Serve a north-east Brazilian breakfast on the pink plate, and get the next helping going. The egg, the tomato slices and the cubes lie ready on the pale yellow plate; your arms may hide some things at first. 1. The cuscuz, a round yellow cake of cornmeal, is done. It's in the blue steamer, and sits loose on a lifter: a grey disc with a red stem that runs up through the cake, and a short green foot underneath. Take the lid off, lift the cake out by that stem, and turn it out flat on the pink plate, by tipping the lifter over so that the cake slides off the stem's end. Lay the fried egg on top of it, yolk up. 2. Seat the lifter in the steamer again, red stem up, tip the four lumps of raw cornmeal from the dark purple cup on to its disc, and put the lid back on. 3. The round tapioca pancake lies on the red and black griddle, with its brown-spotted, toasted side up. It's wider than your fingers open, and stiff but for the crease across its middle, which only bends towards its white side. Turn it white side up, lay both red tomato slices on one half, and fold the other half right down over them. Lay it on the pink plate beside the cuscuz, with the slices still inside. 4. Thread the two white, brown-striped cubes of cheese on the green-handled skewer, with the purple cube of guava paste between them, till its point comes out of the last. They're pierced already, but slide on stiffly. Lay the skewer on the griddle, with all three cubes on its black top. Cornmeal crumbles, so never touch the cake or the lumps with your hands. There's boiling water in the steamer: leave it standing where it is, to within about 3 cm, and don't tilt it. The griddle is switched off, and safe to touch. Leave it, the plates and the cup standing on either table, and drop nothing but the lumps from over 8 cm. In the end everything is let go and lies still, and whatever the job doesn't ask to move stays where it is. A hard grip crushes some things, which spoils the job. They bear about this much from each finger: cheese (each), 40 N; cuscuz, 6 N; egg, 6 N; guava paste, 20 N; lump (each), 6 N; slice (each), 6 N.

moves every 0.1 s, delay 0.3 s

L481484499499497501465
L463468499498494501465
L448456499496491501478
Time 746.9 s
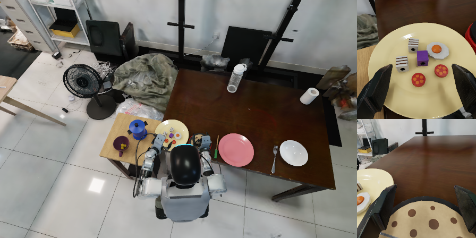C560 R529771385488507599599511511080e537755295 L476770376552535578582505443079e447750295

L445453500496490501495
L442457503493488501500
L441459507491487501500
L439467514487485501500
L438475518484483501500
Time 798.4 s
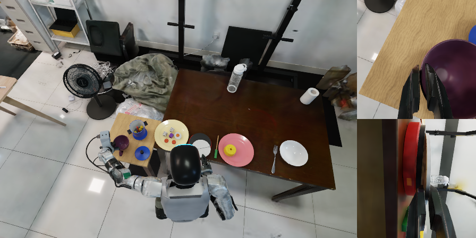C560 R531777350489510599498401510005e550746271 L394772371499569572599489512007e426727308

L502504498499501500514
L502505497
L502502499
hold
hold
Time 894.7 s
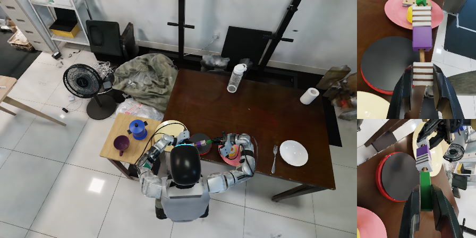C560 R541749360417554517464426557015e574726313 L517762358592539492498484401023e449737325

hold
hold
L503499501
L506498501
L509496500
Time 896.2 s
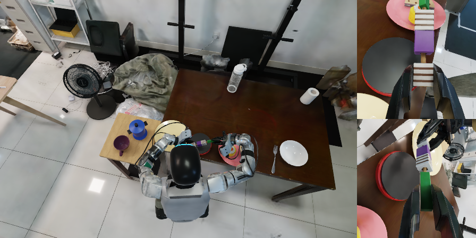C560 R541749360417554518464426557015e574726313 L520761359591541494500484401030e451737326

hold
hold
hold
hold
hold
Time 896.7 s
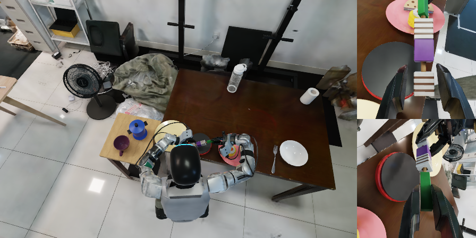C560 R541749360417553517464426557015e574726313 L521760359592540493499485401038e451737326

hold
L485492502
L470485503
L475490503
L491500499
L506512498
L510519498
L507517499
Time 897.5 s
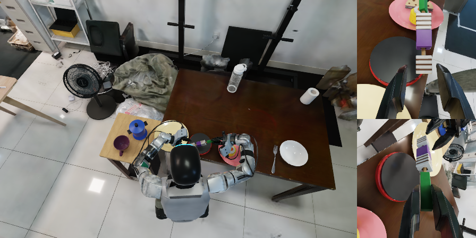C560 R541749360417553517464426557015e574726313 L514757360591540493499485401038e447735325

L501510500
L498505501
L498504501
L498504501500499501463
L498503500500500501463
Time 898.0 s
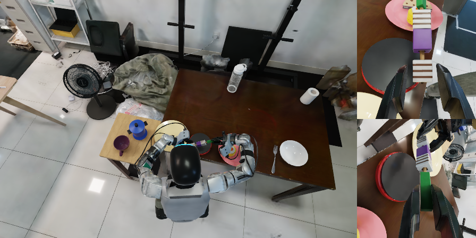C560 R541749360417554517464426557015e574726313 L518761359592538492498484401038e449737325

L499502500500500501477
L499502500500500501479
L499502500500500501479
L499501500500500501479
hold
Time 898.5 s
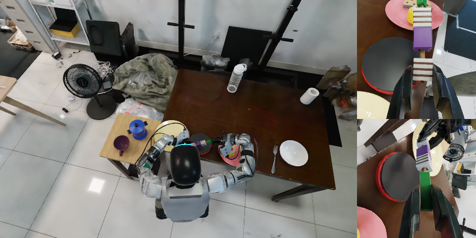C560 R541749360417554517464426557015e574726313 L517762359592539492498484401023e450737325

hold
L502499501
L505498501
L508496500
L509495500
L510494500
L511493501
L510493501
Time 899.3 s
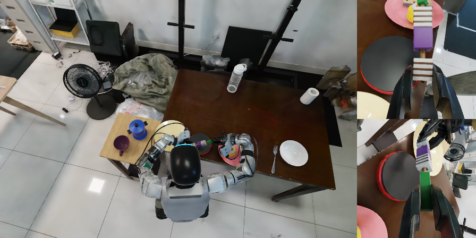C560 R542750360418554517464427557015e574726313 L518762359591540492499484401023e450737325

L507494501
R498499500 L506494500
R498499500 L506494500
L506494500
L506494500
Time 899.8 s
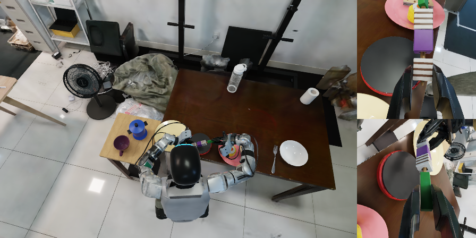C560 R542750360418555518464427558015e574725312 L519762359591542492499483401023e451737326

L506494500
L505494500
L505494500
L505494500
L505494500
L505494500
L505494500
L508493500
L511492500
L511492499
R498500500 L510492499501501497490
R497500500 L508492498501501497490
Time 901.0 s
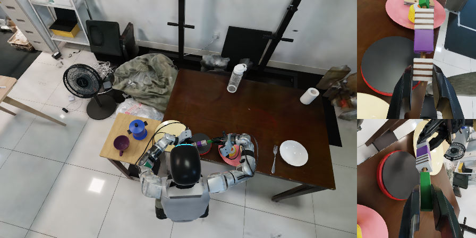C560 R542750360418555518464427558015e574725312 L519762359590542493500483401023e451737326

R497500500 L508492498502502497490
R497500500 L503494497502502497490
R497500500 L498496497502502497490
R497500500 L499496498502502496517
L499498498500501498517
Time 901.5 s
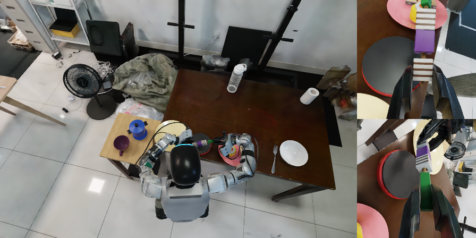C560 R542749360418555518464427558015e574725312 L520762360590543494501483402023e452737326

L499499499499501499514
R503500500 L498501499
R503500500 L498501499
R502500500 L498500500
hold
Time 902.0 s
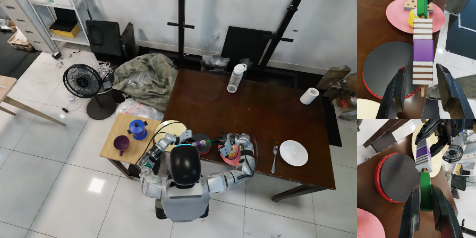C560 R541749360417553517464425556015e574726313 L521761359591540493499486401038e451737326

hold
hold
hold
hold
L483492502500499500500
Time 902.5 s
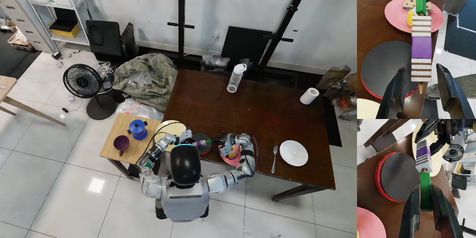C560 R541749360417553517464426557014e574726313 L521761359591540492498484401038e450737325

L468485504
L455485506502490500540
L455489505503482499540
R498502497493509508490e507493488 L451494507504473499528
R496503493486518516490e511492474 L451495511506468499509
R494506490480524521490 L448496513507465500500
R489502492481525525490 L447495515508464500500
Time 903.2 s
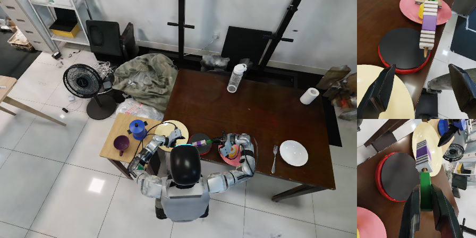C560 R541749360417552518466426558015e574725311 L504758361591541507514486402074e439736318

R491496496483527526490 L444495515508463501500
R492494497483528527490 L442496516509462501500
R492495496482528526490 L440496516509462501500
R493496496481528526490 L439497516509462501500
R493498496481528526490 L460496510506476501500
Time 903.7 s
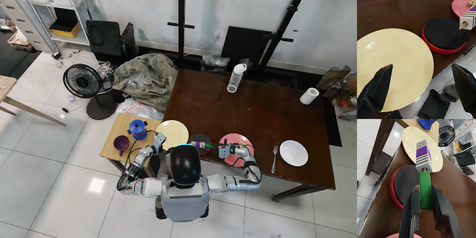C560 R540753355414537536511445583015e579722298 L480760364573540555563492422079e429737298

R494500496481529526490 L480497505503489502500
R494505496481528526490 L495499501501497502500
R494510497480528526490 L498502498
R494521501479528527490 L498502498
R494530503478527527490 L499503497
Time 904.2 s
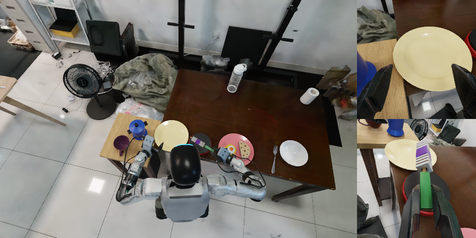C560 R538754352425523562560484578015e580718288 L463758369546535581587498451079e429738288

R494540506477527526490 L499503498
R494546507477526526490 L499502498
R494534502484516517490
R496520498491507508490
R497506495497500501490
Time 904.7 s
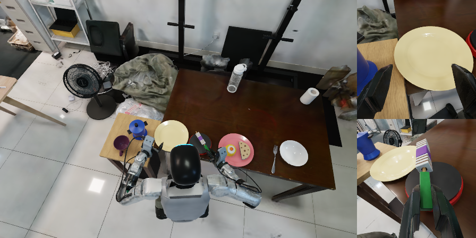C560 R537764355450521584585531543015e576727283 L463758368546536582588499452079e429738287

R497502497
R496501497
R496501497
R496500497
R498500498
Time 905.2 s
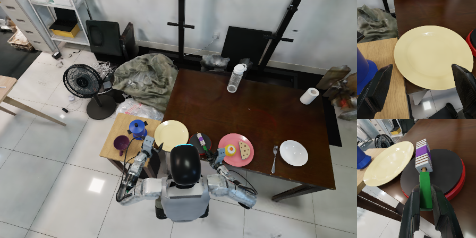C560 R536771355457526586585543530015e573732282 L462759368545536582588499452079e429738287

R498499499
hold
hold
hold
hold
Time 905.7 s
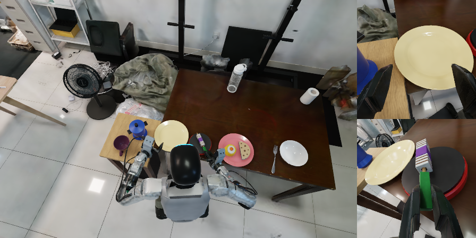C560 R535771355456526586585544530015e573732282 L462759368545536582588499452079e429738287

hold
R500507500
R500514500
R500517499
R501515499
R501509499
R501505500
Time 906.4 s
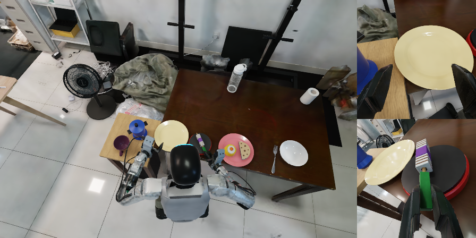C560 R535773355456526586584545529015e572734282 L462759368545536582588499452079e429738287

R500502500500499500514
R500501501500499500514
R500501500499500500511
R501502500
R500502500
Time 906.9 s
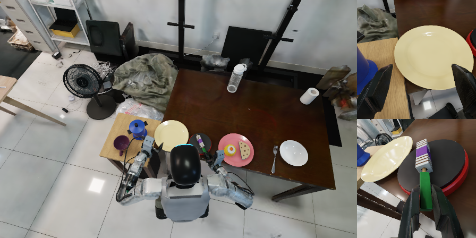C560 R535776355456525586584545530021e571736282 L462759368545536582588499452079e429738287

hold
hold
hold
hold
hold
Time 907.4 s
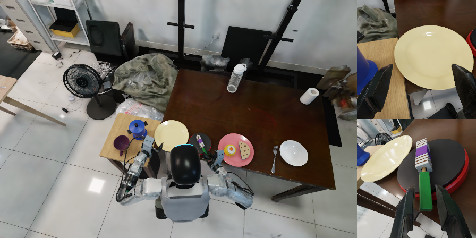C560 R535776355456526586584545530027e571735282 L462759368545536582588499452079e429738287

hold
R506490488500500499500
R512481476
R512467476499499492539
R507460483499498487539
R501457491498496483526
R498458494498496482507
R497471500500497488500
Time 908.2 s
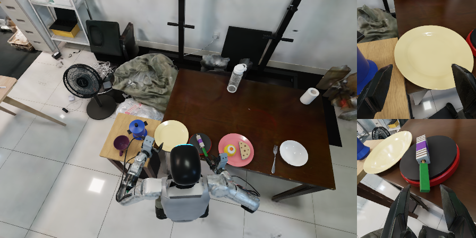C560 R539771347457533584587540529049e575726279 L462759368545536582588499452079e429738287

R497481504503499496500
R500491506504501500500
R501497502
hold
hold
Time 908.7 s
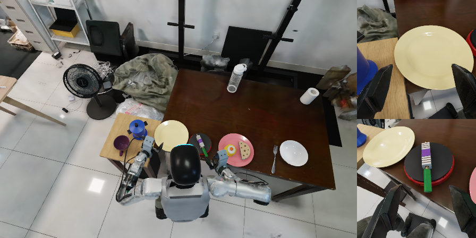C560 R540759344461544581592524532066e580707284 L462759368545536582588499452079e429738287

hold
hold
hold
hold
hold
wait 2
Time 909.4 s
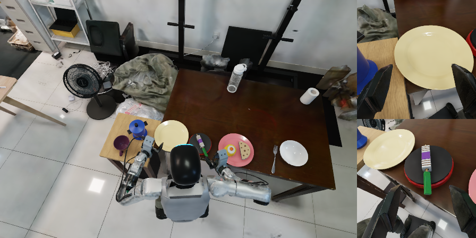C560 R540759344461543581592523532066e580707284 L462759368545536582588499452079e429738287

hold
hold
hold
hold
hold
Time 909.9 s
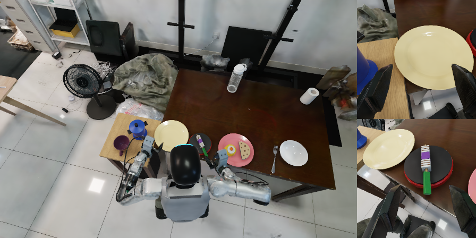C560 R540759344461543581592523532066e580707284 L462759368545536582588499452079e429738287

done
